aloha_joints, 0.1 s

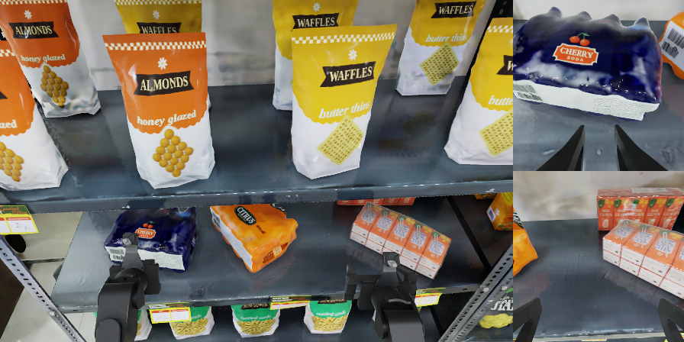R joints 3 4 -2 -114 -6 -1 42, 438 -232 135, 93 -1 -36, -2 -100 -3, 99. L joints 9 -13 5 103 15 -2 -58, 485 283 121, 82 -3 -57, -2 -100 2, 25. Camera -14 29 869, 73 -1 -68, -4 -100 -2
[0.151, -0.226, 0.084, 1.805, 0.267, -0.032, -1.011, 0.25, 0.047, 0.075, -0.036, -1.981, -0.100, -0.024, 0.731, 0.99]

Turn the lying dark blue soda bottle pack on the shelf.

[0.217, -0.293, 0.107, 1.697, 0.306, -0.058, -1.068, 0.08, 0.047, 0.075, -0.036, -1.981, -0.100, -0.024, 0.731, 0.99]
